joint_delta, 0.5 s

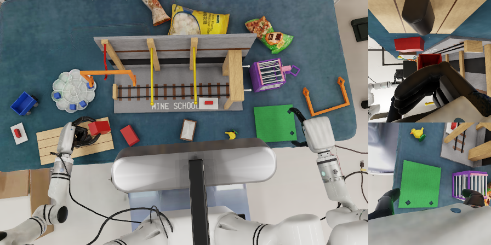R joints 3 -63 -2 -95 -93 86 -11, 292 -376 149, 34 39 -85, 91 8 40, 105, tips -2 71 141, -9 166 143, -18 70 92, -34 75 80, -51 77 69. L joints -9 -83 -14 -80 88 58 -36, 358 299 98, 26 -90 -35, 96 26 4, 41, tips -1 94 123, 17 131 147, 20 69 88, 37 74 78, 53 78 69. Camera 193 3 1127, 15 -1 -99, -10 -100 0

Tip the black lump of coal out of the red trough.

L488475491462548558748459t500500500i500500500
